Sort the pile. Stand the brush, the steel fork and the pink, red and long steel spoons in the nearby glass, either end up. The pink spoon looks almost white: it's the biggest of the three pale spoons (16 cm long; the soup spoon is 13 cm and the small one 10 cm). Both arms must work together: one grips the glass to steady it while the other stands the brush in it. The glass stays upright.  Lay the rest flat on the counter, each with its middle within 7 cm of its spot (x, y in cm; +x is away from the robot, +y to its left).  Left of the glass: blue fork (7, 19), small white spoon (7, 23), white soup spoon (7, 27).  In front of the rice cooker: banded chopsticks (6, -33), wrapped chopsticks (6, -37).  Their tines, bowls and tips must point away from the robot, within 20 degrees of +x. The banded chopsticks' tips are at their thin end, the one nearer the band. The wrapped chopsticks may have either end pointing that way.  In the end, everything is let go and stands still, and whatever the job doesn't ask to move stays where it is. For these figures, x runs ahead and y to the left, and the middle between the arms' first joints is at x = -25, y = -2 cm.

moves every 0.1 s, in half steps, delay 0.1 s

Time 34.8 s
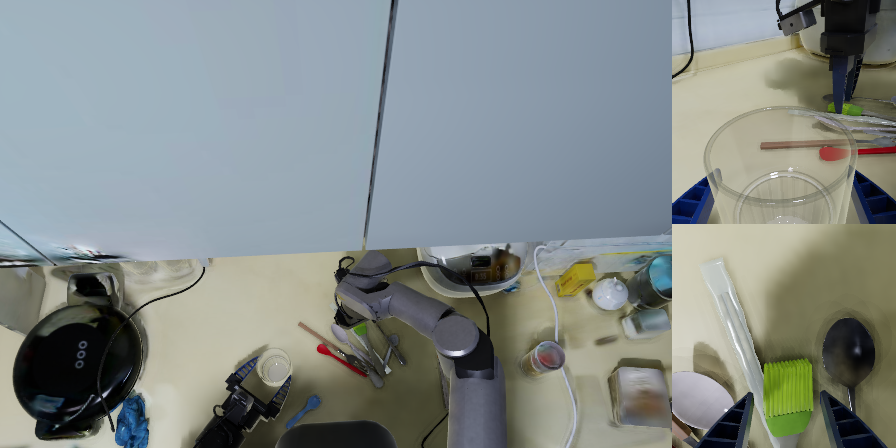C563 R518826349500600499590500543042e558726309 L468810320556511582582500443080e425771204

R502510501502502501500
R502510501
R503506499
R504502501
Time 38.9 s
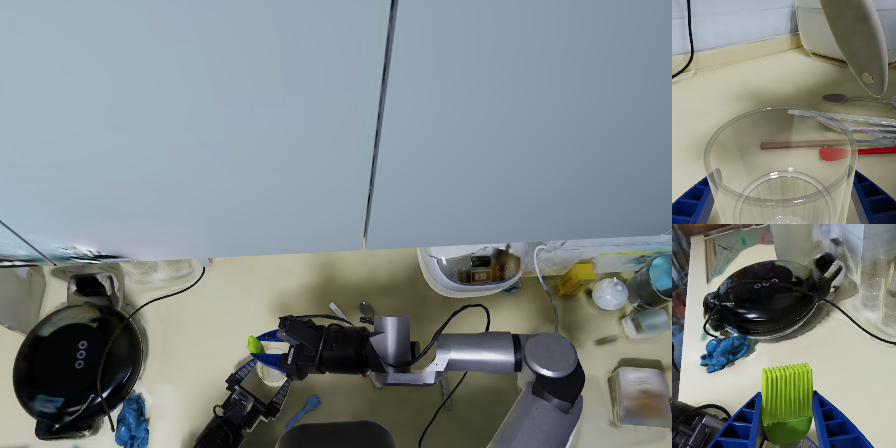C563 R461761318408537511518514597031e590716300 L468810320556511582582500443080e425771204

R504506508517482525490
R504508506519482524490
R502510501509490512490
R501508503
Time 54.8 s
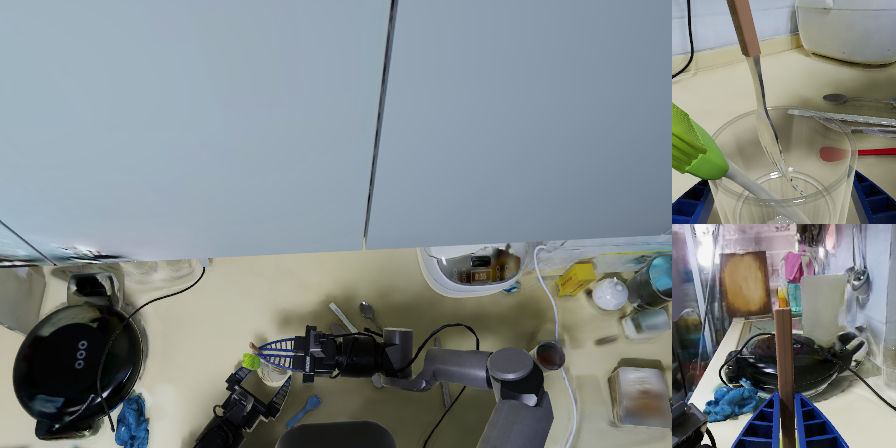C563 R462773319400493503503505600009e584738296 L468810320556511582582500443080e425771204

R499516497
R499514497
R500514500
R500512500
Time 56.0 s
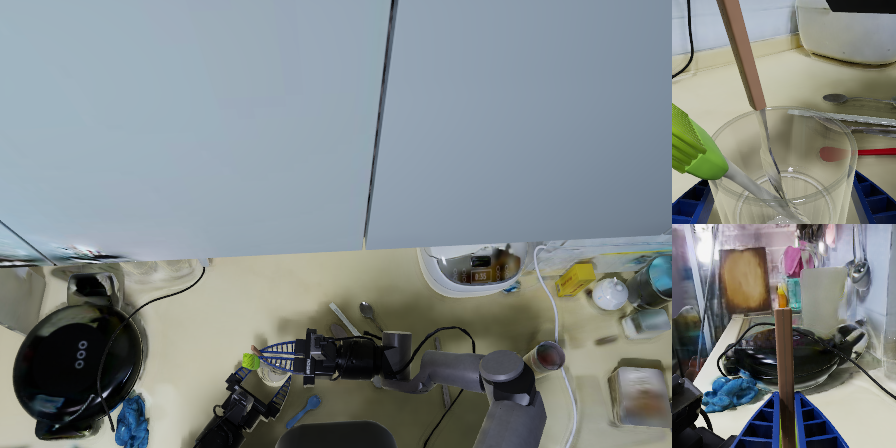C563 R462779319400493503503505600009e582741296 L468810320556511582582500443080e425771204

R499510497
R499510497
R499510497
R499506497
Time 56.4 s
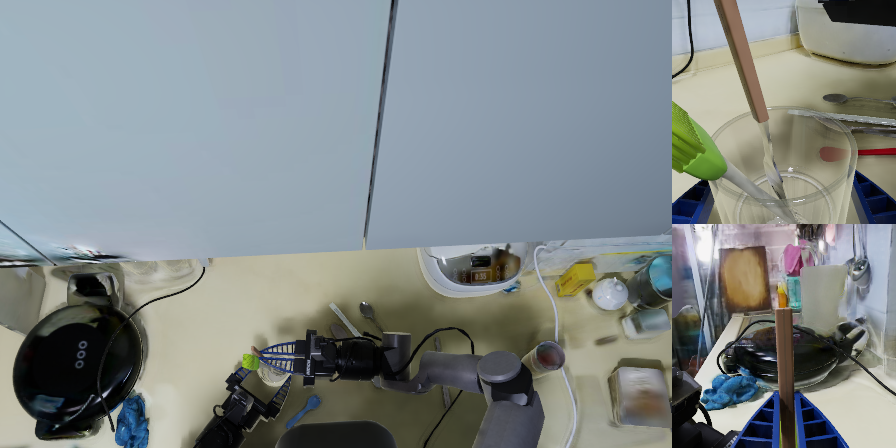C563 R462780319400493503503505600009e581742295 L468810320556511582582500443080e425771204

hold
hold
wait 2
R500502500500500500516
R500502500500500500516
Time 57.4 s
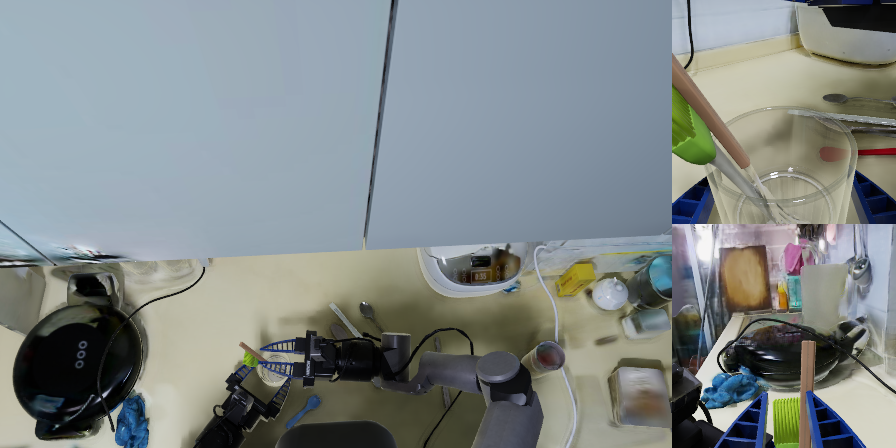C563 R462781319400493503503505600024e581742295 L468810320556511582582500443080e425771204

hold
R533478503
R566456504
R573454509496506488500
R564460506489512477500
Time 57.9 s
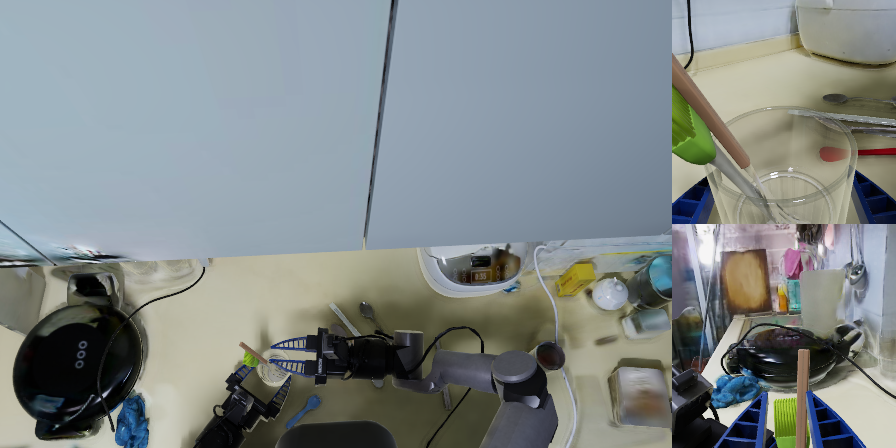C563 R470776319400495504504506600024e588736294 L468810320556511582582500443080e425771204

R554460504486512474500
R549460505488512474500
R543466505488512474500
R537470503488512474500
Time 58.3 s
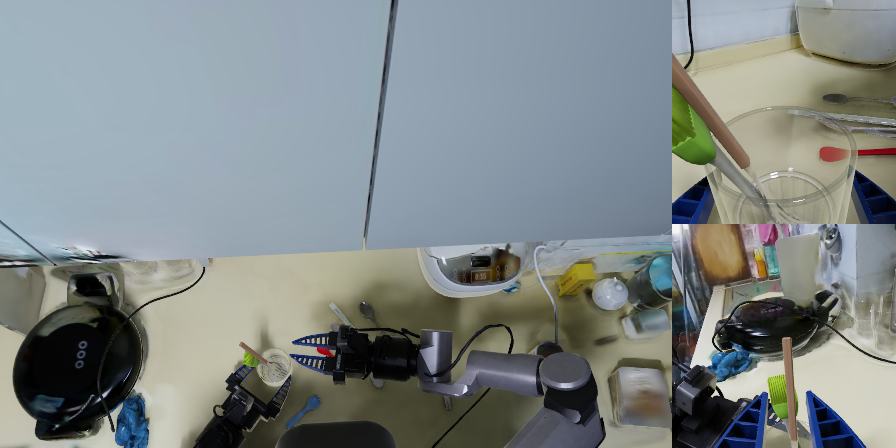C563 R481770320402515513515515598024e601720290 L468810320556511582582500443080e425771204

R519480500495506485500
R504490499
hold
hold
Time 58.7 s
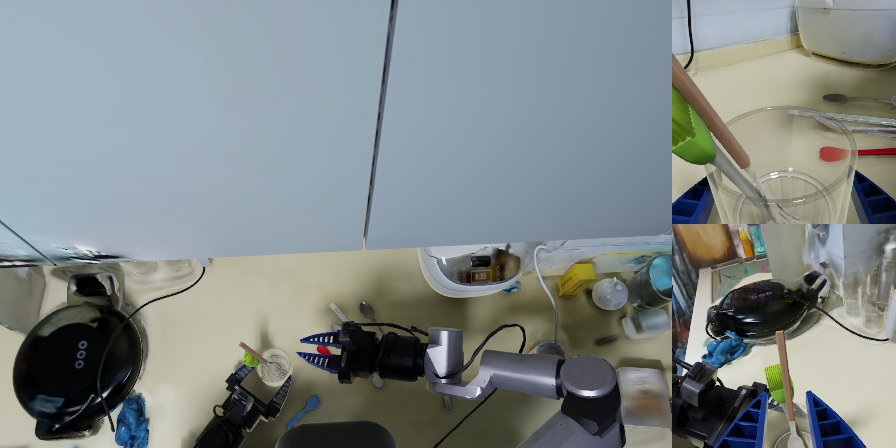C563 R484766320404524515520517597024e605711288 L468810320556511582582500443080e425771204

hold
R501506509499502497500e497498503
R506524525496506492500e493500508
R511548546495512483500e487504512
R517568565495518477500e481508519
R525584579493520472500e474510525
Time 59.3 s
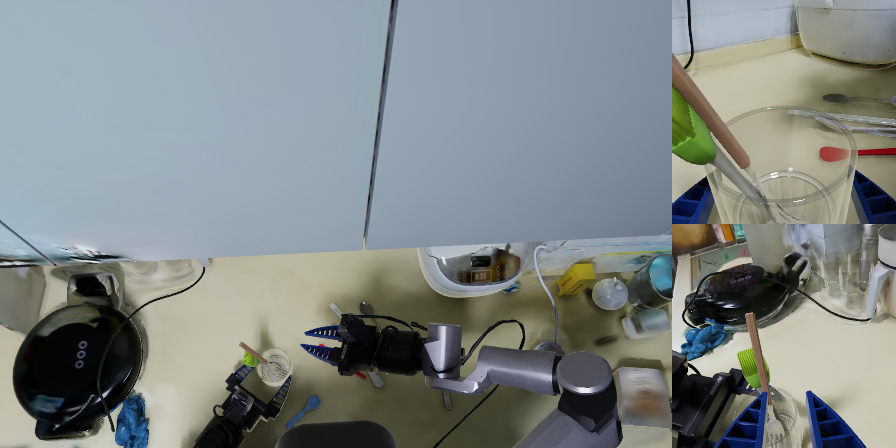C563 R486772325407530520526518595024e604711289 L468810320556511582582500443080e425771204

R536600585489522466500e469512529
R547608589488526462500e463512532
R558610582486526457500e459512532
R568608573480526455500e454510535
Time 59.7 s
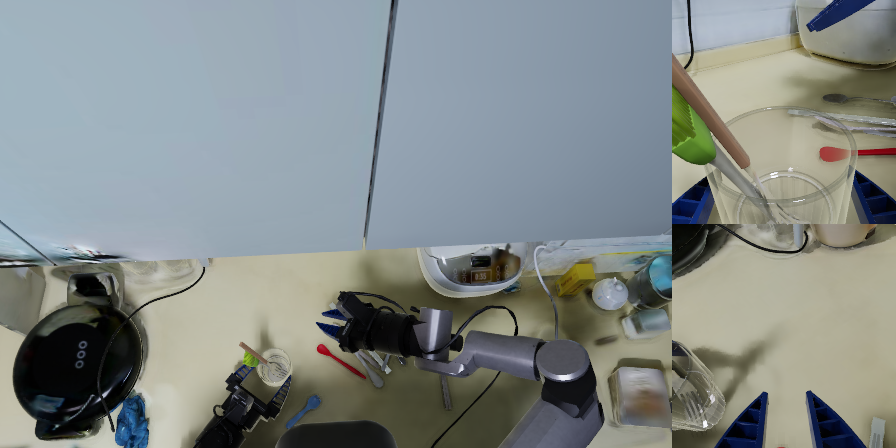C563 R494792343422554531546516587024e598714295 L468810320556511582582500443080e425771204

R572600559478526454500e449508535
R577590546478524454500e446506534
R576576531475522455500e444504531
R572558517475520457500e443504529
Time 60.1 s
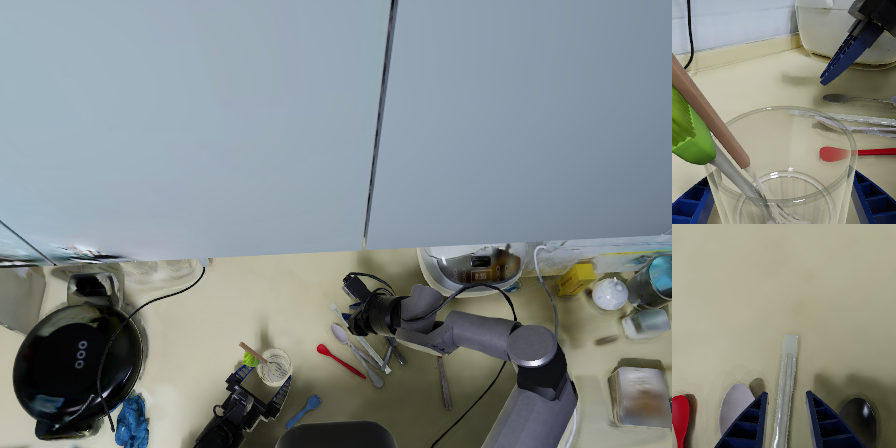C563 R513816355456584531569510572024e586715302 L468810320556511582582500443080e425771204

R563540503475516464500e445502525
R554526491473514467500e448500522
R546514484475514470500e448500520
R532504482477512475500e452498515
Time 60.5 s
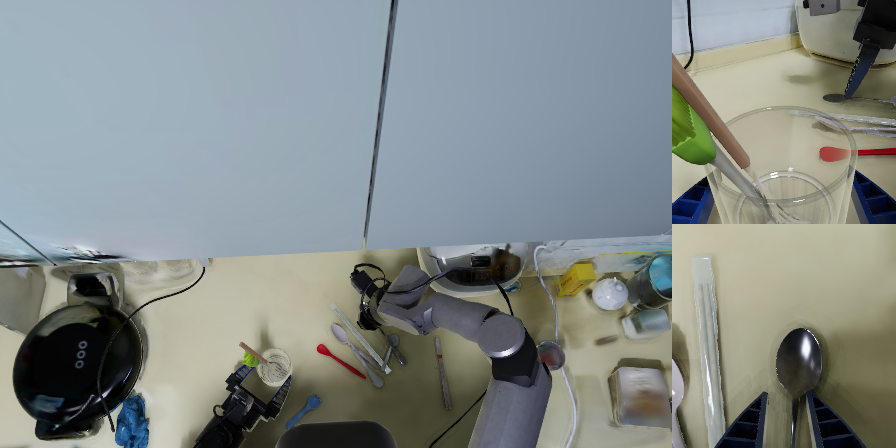C563 R526825354484597516579503561024e576716307 L468810320556511582582500443080e425771204

R524498481479508480500e457498513
R514494484484506484500e467498510
R508492488489504490500e476498507
R501494492493502495500e486498504
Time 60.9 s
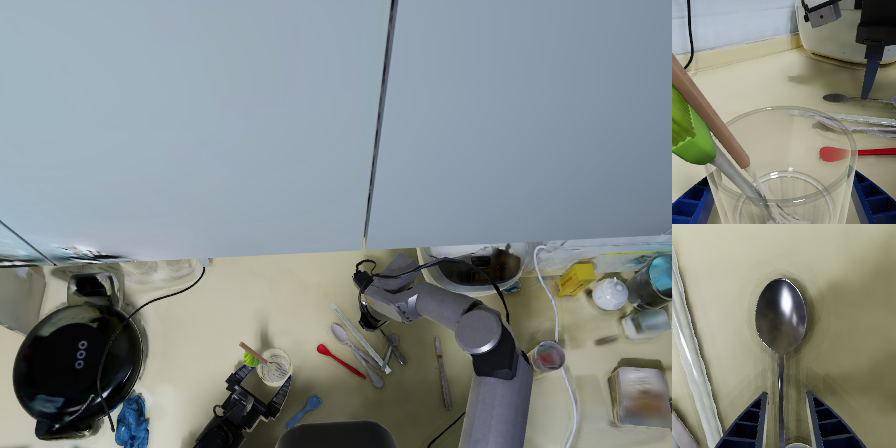C563 R531824349498600502583501556024e568715309 L468810320556511582582500443080e425771204

Re493500502
hold
hold
hold
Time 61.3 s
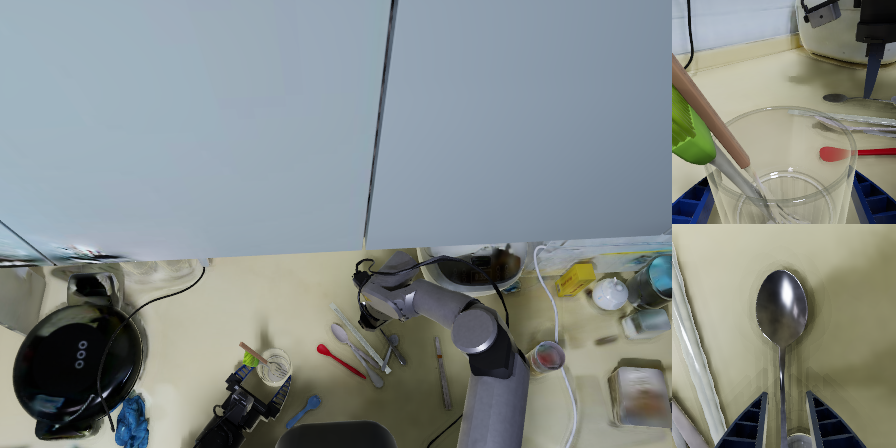C563 R532824349500600500584500555024e567715310 L468810320556511582582500443080e425771204

hold
R500504500
R498506499
R498508499
R498510499500502500500
R498510499e505520498
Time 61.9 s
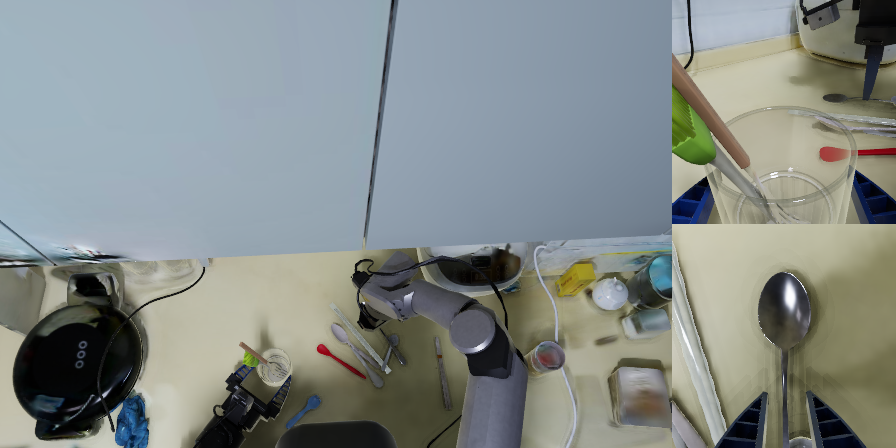C563 R531825349500600500584500555024e566716310 L468810320556511582582500443080e425771204

R498510499e506522496
R495508496
R496508499
R498506499
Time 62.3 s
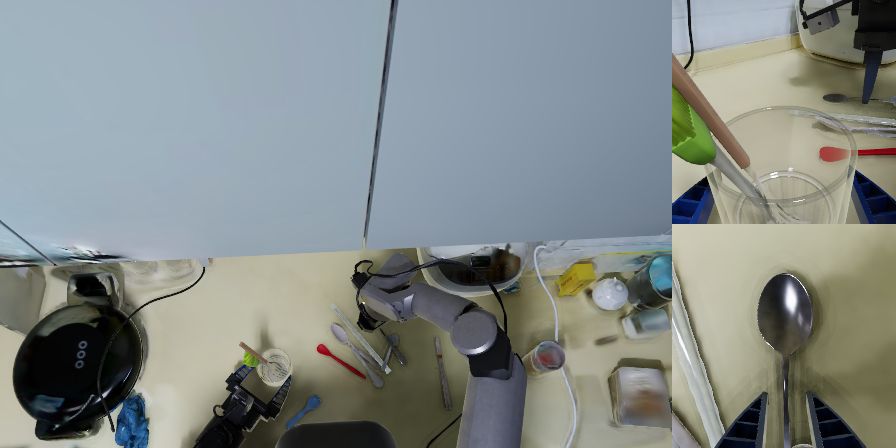C563 R531826349500600500584500555024e566719309 L468810320556511582582500443080e425771204

R498506499
R499508502
R499510502
R500508500
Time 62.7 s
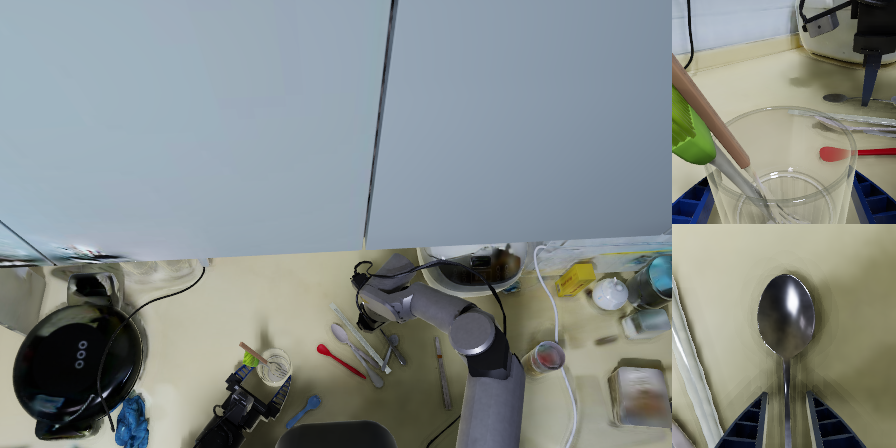C563 R531827349500600500584500554024e566720309 L468810320556511582582500443080e425771204

R498504499
hold
hold
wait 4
R500500500500502500476
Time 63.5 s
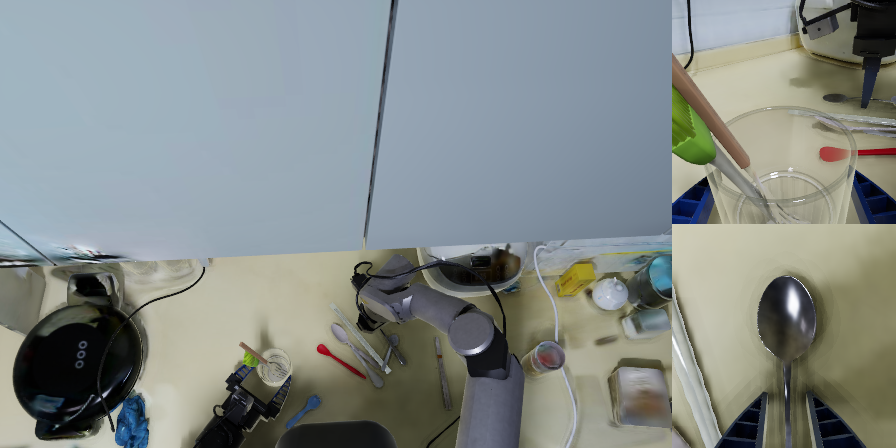C563 R531828349500600500584500554024e566720309 L468810320556511582582500443080e425771204

R500500500500502500476
R500500500500500500490
hold
hold
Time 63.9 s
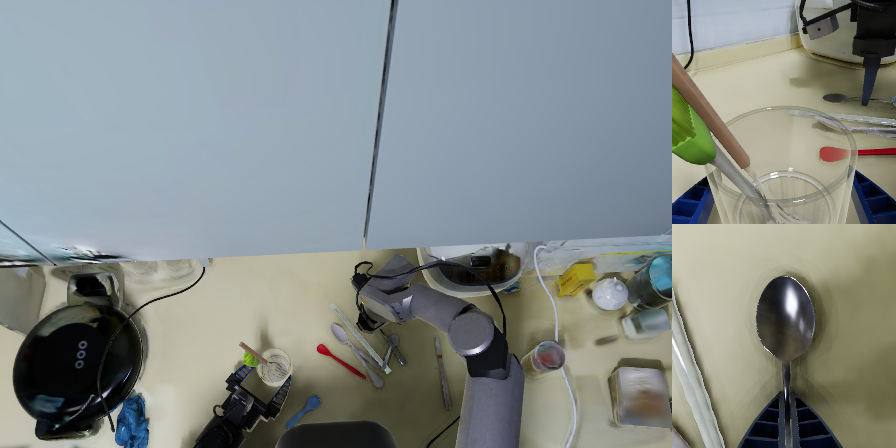C563 R531828349500600500584500554003e566719309 L468810320556511582582500443080e425771204

hold
R500470500
R500440500
R467426491508494513498
R433430474515486524498
R420432461515480529498
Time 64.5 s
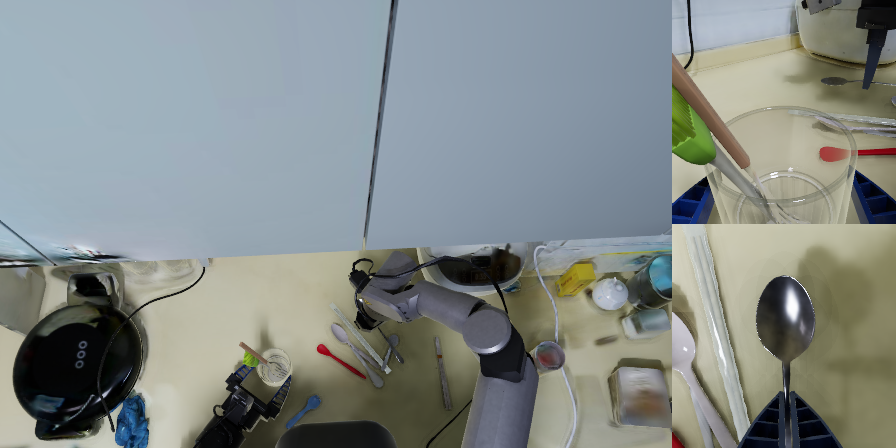C563 R526818347494600503583503556003e571713309 L468810320556511582582500443080e425771204

R422432464515480529498
R425434465515482529498
R425436465515482531498
R430438465515482531498
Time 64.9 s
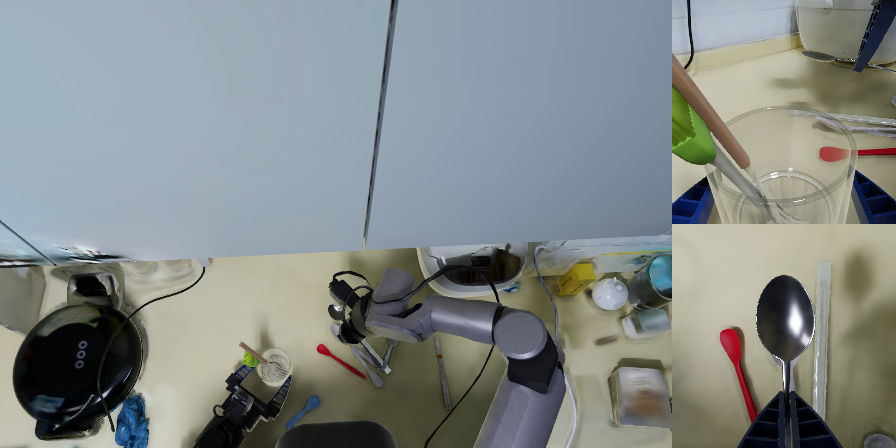C563 R510805339472595512572513568003e580705306 L468810320556511582582500443080e425771204

R432440465515484529498
R432442465515484529498
R434442466515482529498
R437446467515482529498
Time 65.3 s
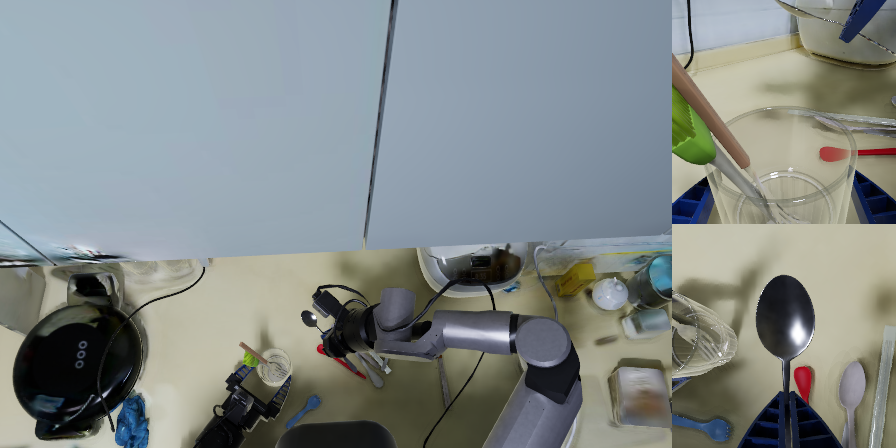C563 R495792332450585518559518578003e586703302 L468810320556511582582500443080e425771204

R439448468515484529498
R441450469513484528498
R443450469513482528498
R448454473515484529498
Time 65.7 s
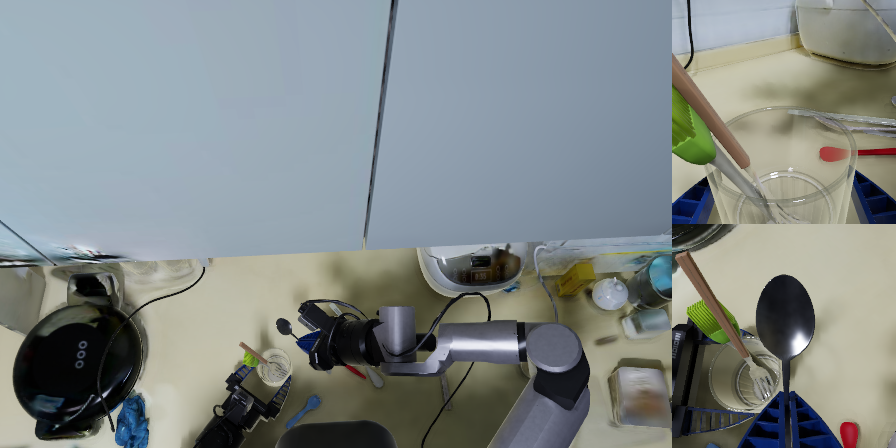C563 R483783327433572519546520586003e589704301 L468810320556511582582500443080e425771204

R450456474513484530498
R454460473513484530498
R457464478515484529498
R461470478512484527498
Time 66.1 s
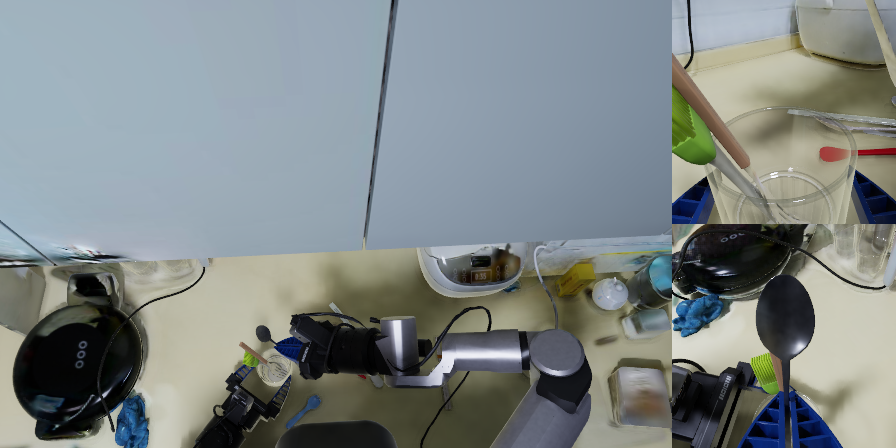C563 R470772321416551516528517594003e592711299 L468810320556511582582500443080e425771204

R467474484513484528498
R483486494515484529498
R498500499513484528498
R505510504512486526498
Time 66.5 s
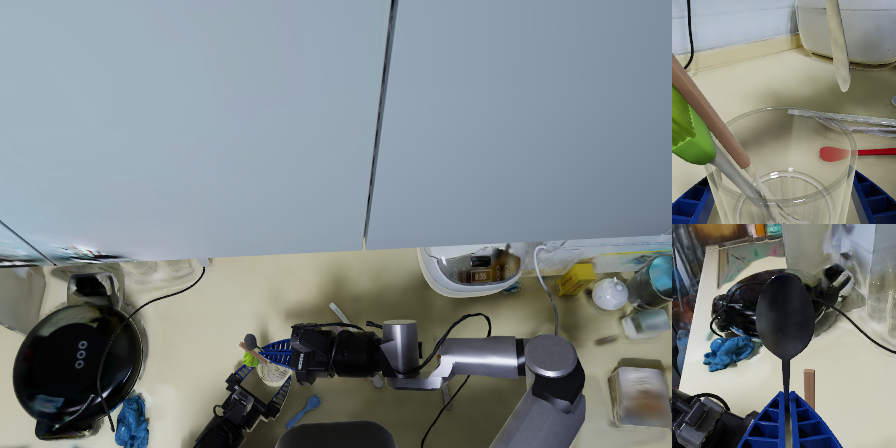C563 R464766317405529509512510599003e592717298 L468810320556511582582500443080e425771204

R504508501514484526498
R504508501508492513498
R504510506
hold
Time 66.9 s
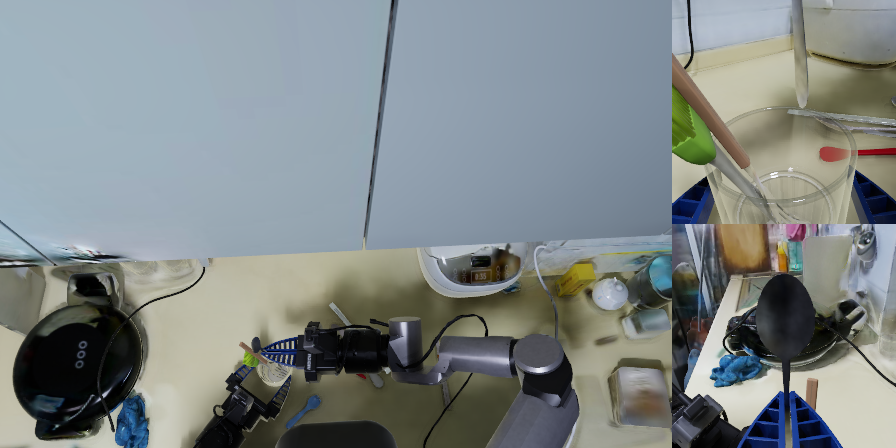C563 R465767318401515502503504600003e591721299 L468810320556511582582500443080e425771204

hold
hold
R499512502
R499524502
R500530500
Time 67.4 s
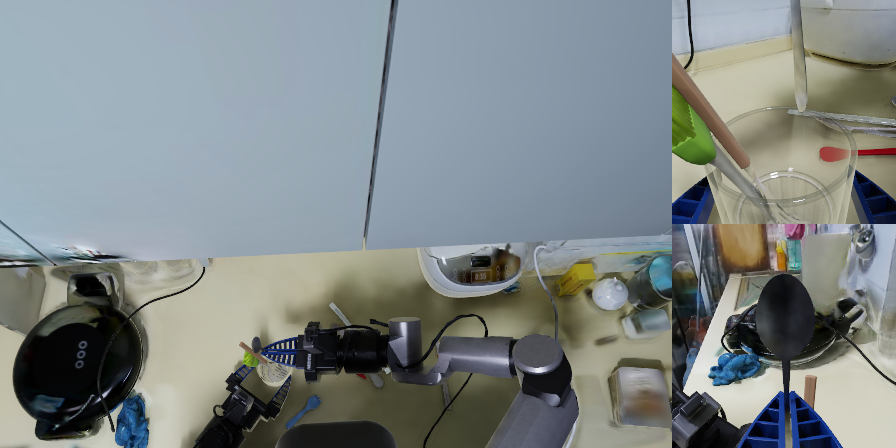C563 R465768318401516503503504600003e591721299 L468810320556511582582500443080e425771204

R501532498
R501532498
R501528498
R501528498
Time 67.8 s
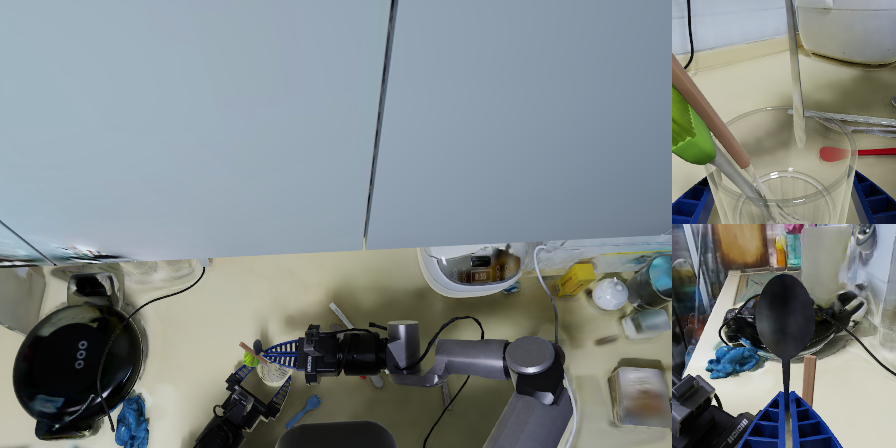C563 R465774318401515503503504600003e589725299 L468810320556511582582500443080e425771204

R501530498
R501532498
R501528498
R501526498
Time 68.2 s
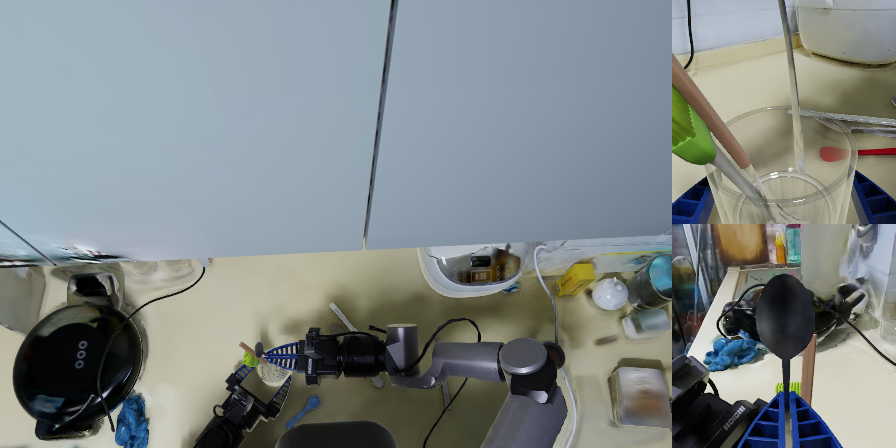C563 R465779318401515503504504600003e587728298 L468810320556511582582500443080e425771204

R501524498
R501520498
R501518498
R501518498
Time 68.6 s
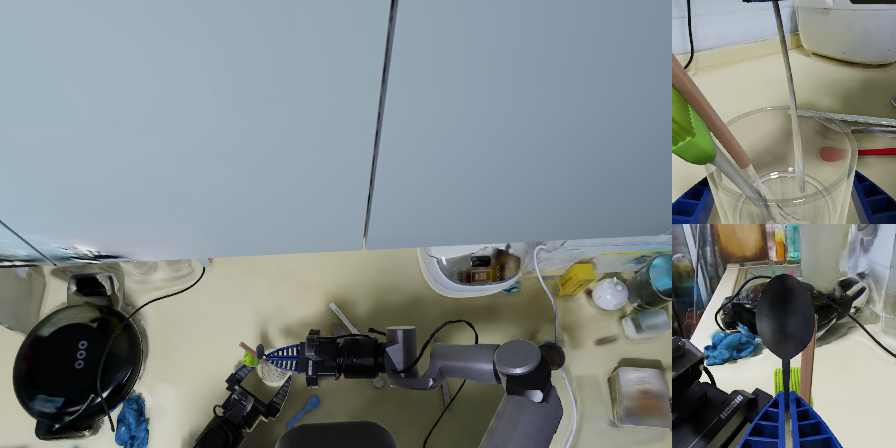C563 R465783318401515503504504600003e586731298 L468810320556511582582500443080e425771204

R501518498
R501516498
R501514498
R501512498
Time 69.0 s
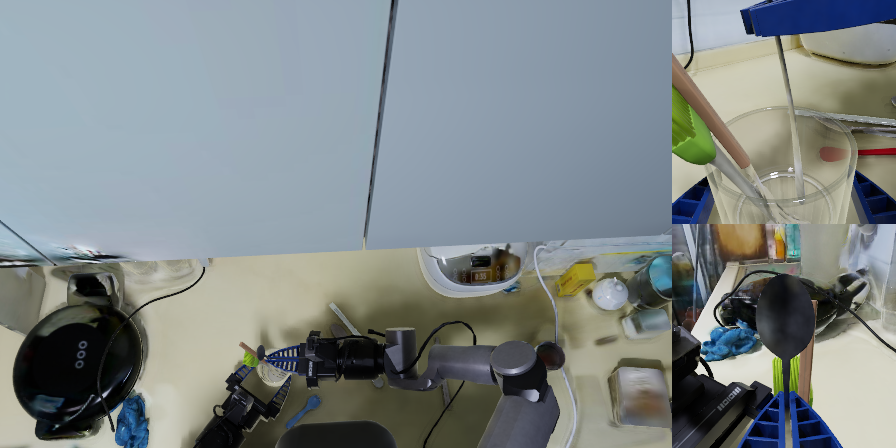C563 R465786318401515503504504600003e585732298 L468810320556511582582500443080e425771204

R501512498
R501512498
R501510496
R499510496
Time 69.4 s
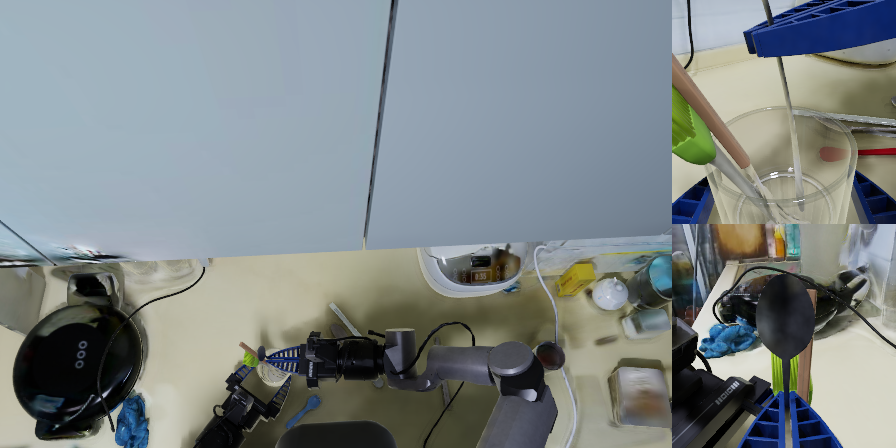C563 R465788318401515503504504600003e584734298 L468810320556511582582500443080e425771204

R499510497
R501510498
R501510498
R501510498
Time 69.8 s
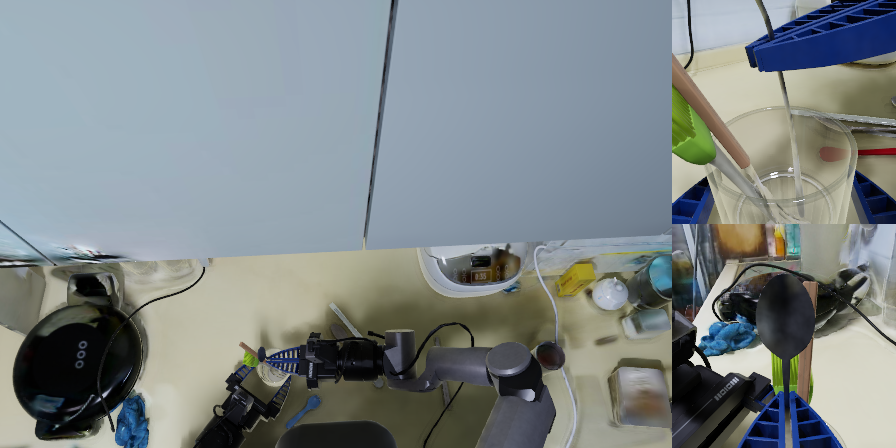C563 R465790318401515503504504600003e584735298 L468810320556511582582500443080e425771204

R501510498
R501510498
R501510496
R501508496
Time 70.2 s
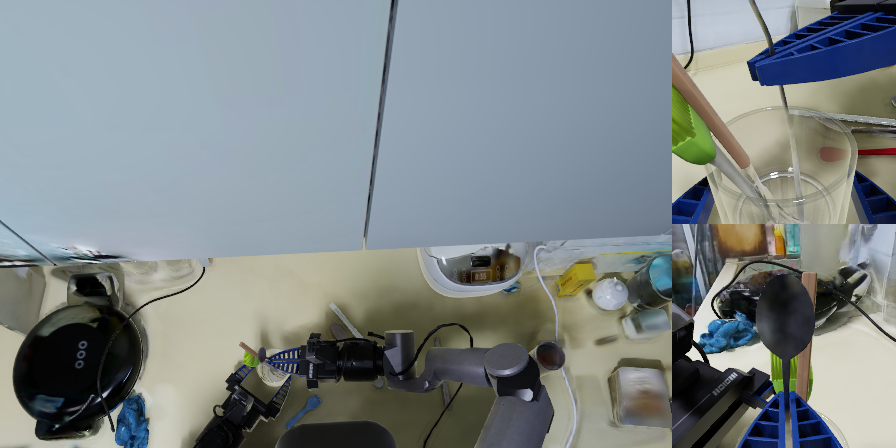C563 R465791318401515503504504600003e583735298 L468810320556511582582500443080e425771204

R501506498
hold
hold
hold
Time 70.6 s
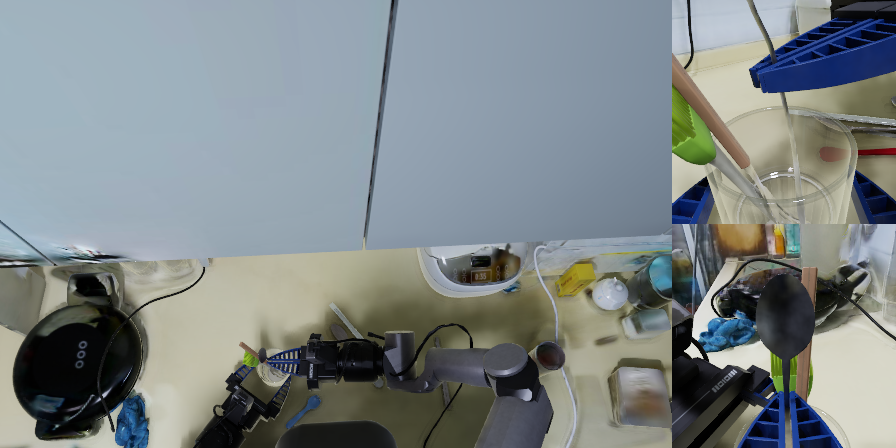C563 R465792318401515503504504600003e583736298 L468810320556511582582500443080e425771204

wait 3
R500500500500500500520
R500500500500500500520
R500500500500500500513
hold
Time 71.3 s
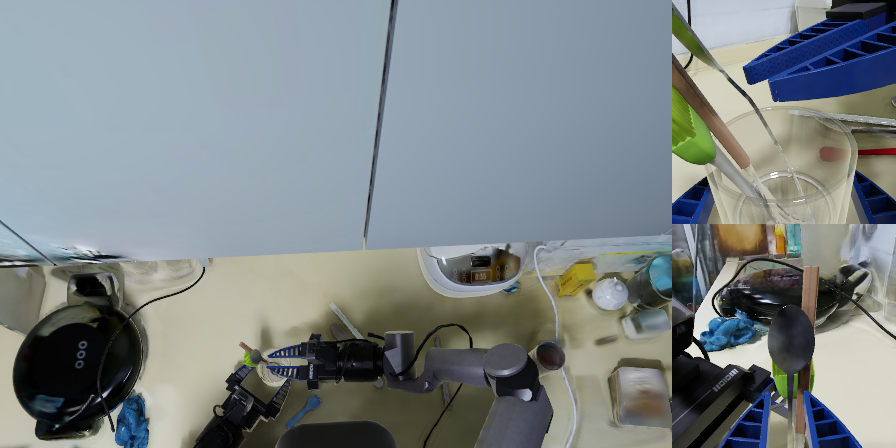C563 R465792318401515503503504600021e583736298 L468810320556511582582500443080e425771204

hold
hold
hold
R534478501
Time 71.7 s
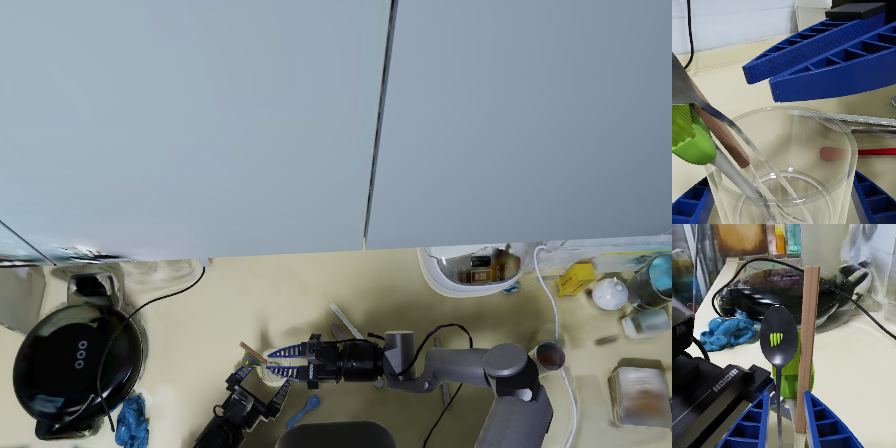C563 R465792318401515503503504600022e584735298 L468810320556511582582500443080e425771204

R566456504
R559464508497504484500
R534480506492508468500
R521478501491508465500
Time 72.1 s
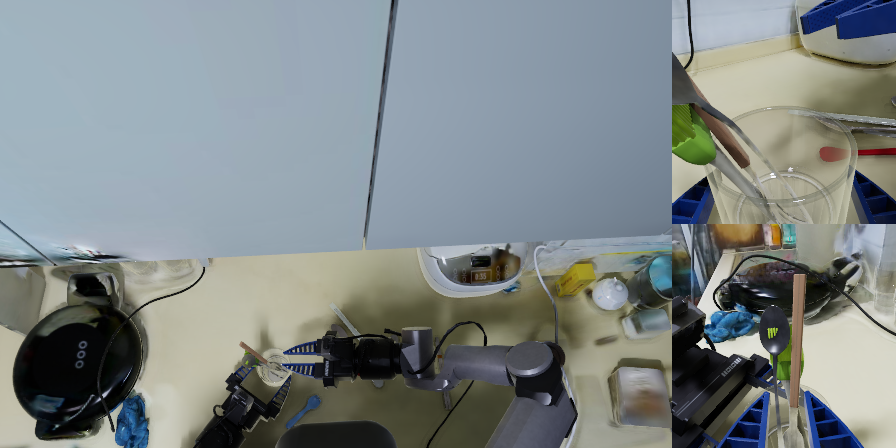C563 R475787319403524504506507600022e591725297 L468810320556511582582500443080e425771204

R521478501493508466500
R521482501494510464500
R519482500492510463500
R517482500492508463500
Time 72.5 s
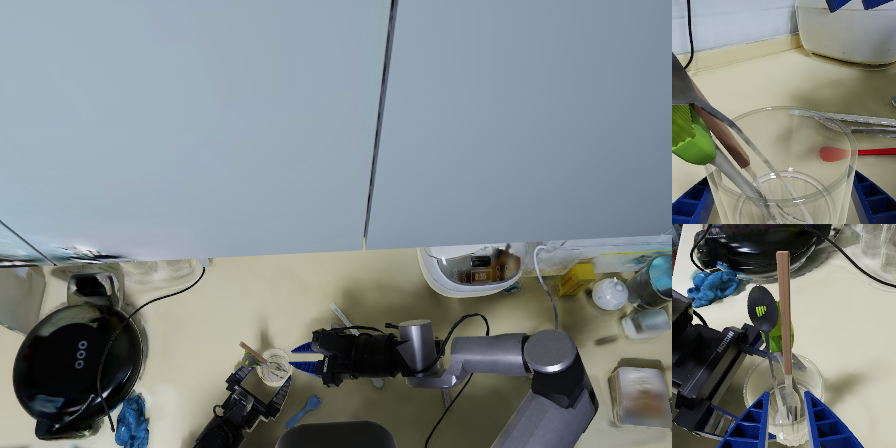C563 R479785319412546508515511598022e593710298 L468810320556511582582500443080e425771204

R518484504494506462500
R514486503494506462500
R514488503494508462500
R508492503500502477500
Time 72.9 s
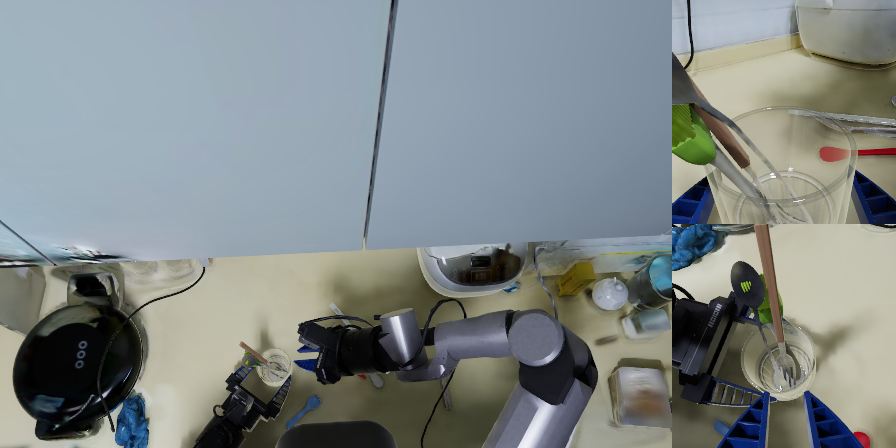C563 R483783319430571510527513596022e582687302 L468810320556511582582500443080e425771204

R502496501501500492500
hold
hold
hold
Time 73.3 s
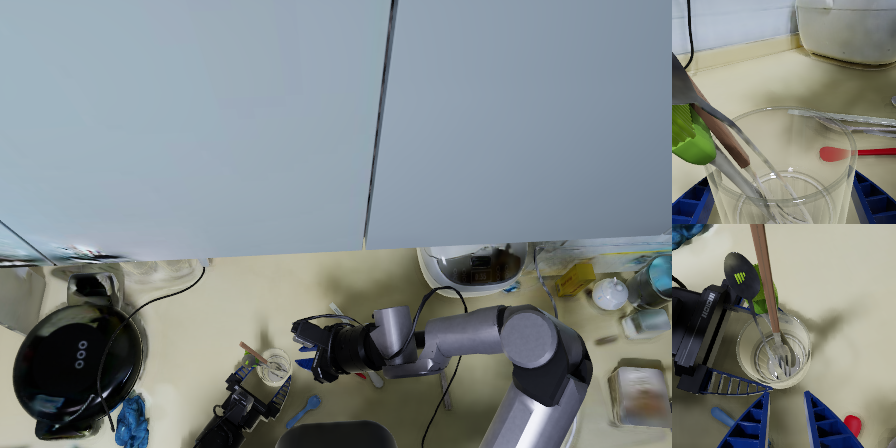C563 R483782319435575510528511595022e578683302 L468810320556511582582500443080e425771204

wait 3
R502508507499500496500e493498502
R510528527502504488500e481508510
R520554552505508479500e469524521
R527576562504510470500e460542528
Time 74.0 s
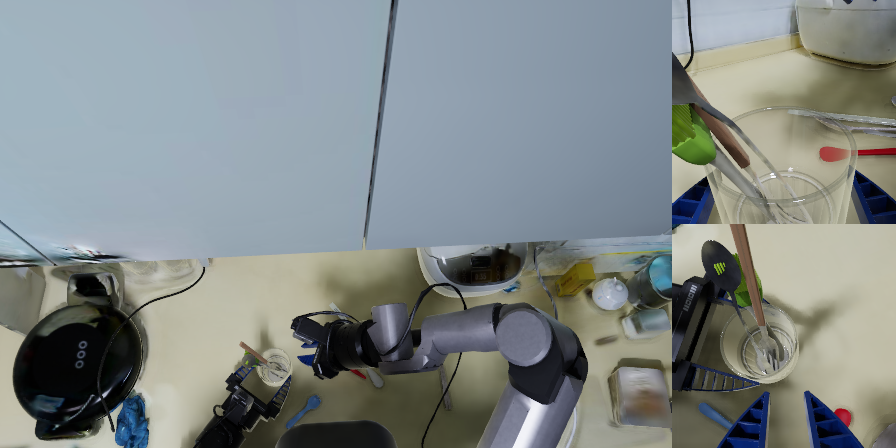C563 R485786323440579512531508595022e575684303 L468810320556511582582500443080e425771204

R532590564501512462500e450556533
R533596556497514461500e442568533
R535596540493516459500e439576527
R535592516487514459500e440580521
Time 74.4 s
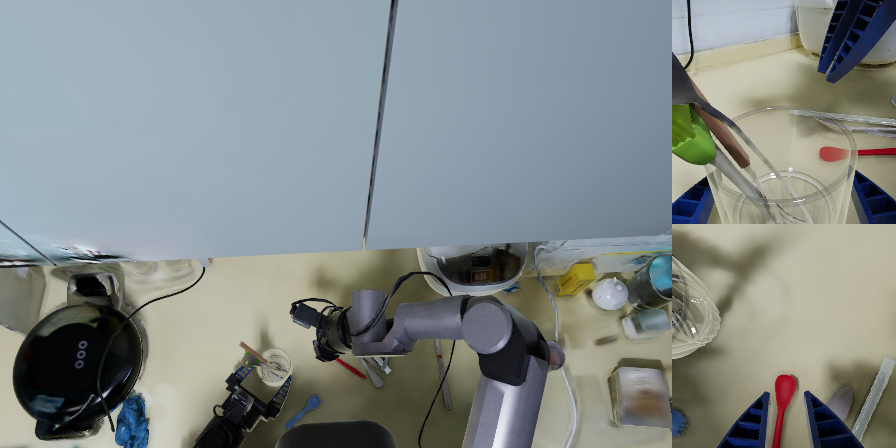C563 R492802335463591517539499592022e567693308 L468810320556511582582500443080e425771204

R528584493483512464500e442580514
R523572476481512470500e449574505
R517556464479510476500e456564499
R511540463483508481500e465548496
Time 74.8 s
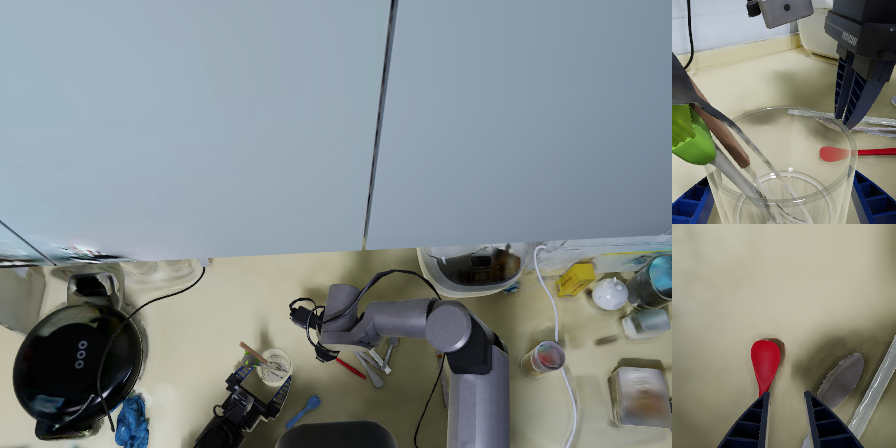C563 R500819335491599509547497588022e555709311 L468810320556511582582500443080e425771204

R504524476489504490500e478530496
R498510489495502496500e490512499
hold
hold
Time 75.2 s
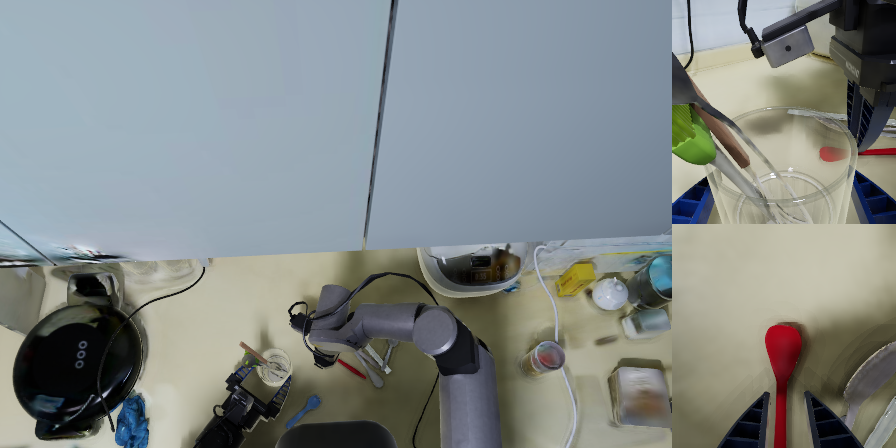C563 R502825330500600500550500586022e551716311 L468810320556511582582500443080e425771204

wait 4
R501502498
R501504498500502500500
R501508496
R501508496500504500500e510518497
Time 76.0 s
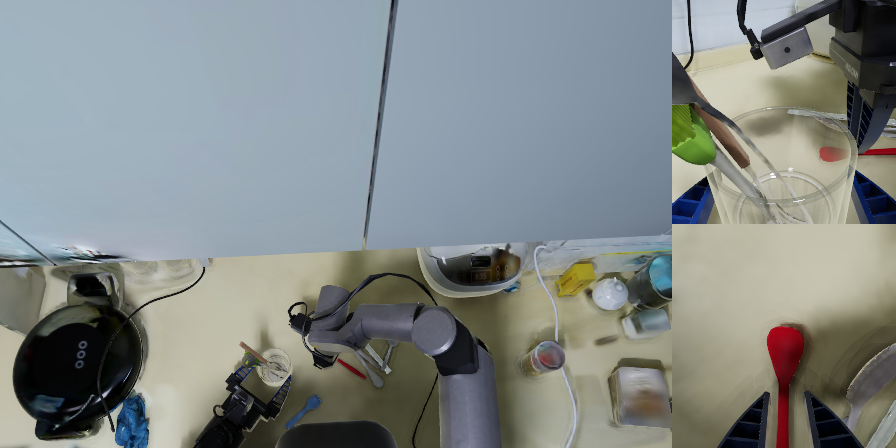C563 R502825330500600500551500586022e550716311 L468810320556511582582500443080e425771204

R503508497e511520498
R500508494497504501500
R503508497
R503508499500504500500
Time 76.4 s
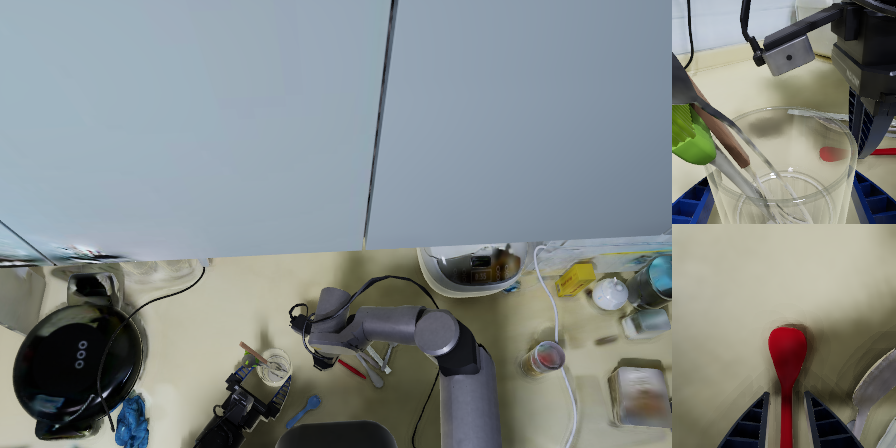C563 R502827329500600500553500585022e551719311 L468810320556511582582500443080e425771204

R501506498
R501506498
R501508498
R500510500e505516498
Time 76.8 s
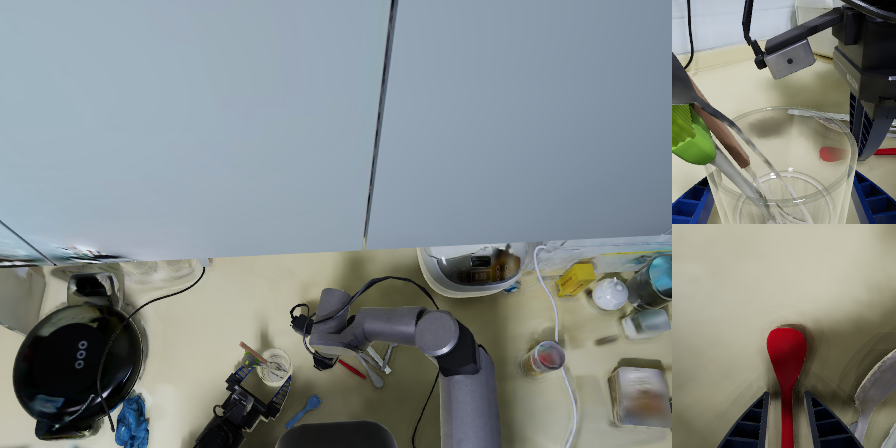C563 R502828329500600500554500584022e552720310 L468810320556511582582500443080e425771204

R502510501e506518496
R499506496
R499502497
R500500500
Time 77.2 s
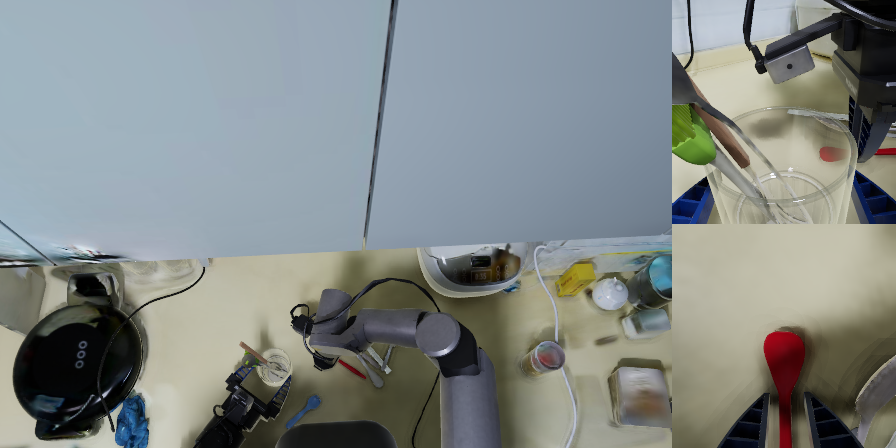C563 R502829329500600500554499584022e552722310 L468810320556511582582500443080e425771204

hold
hold
hold
hold
R500500500500500500479
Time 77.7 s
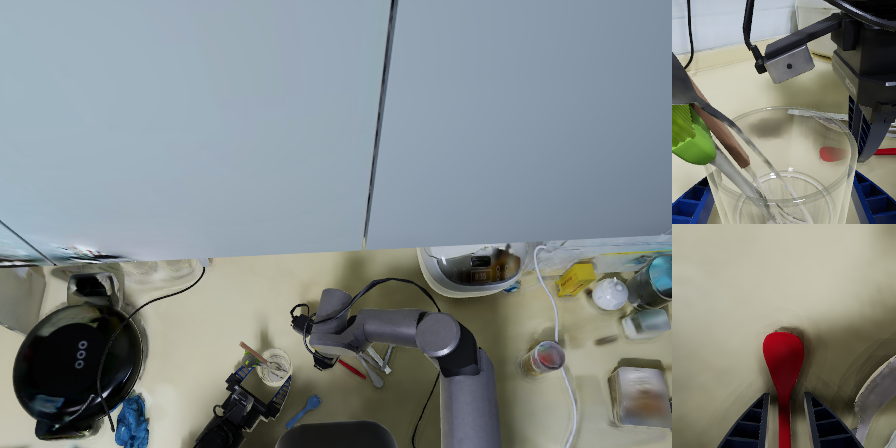C563 R502829329500600500554499584022e552722310 L468810320556511582582500443080e425771204

R500500500500500500479
R500500500500500500492
R500500500500500500495
R500500500500500500495
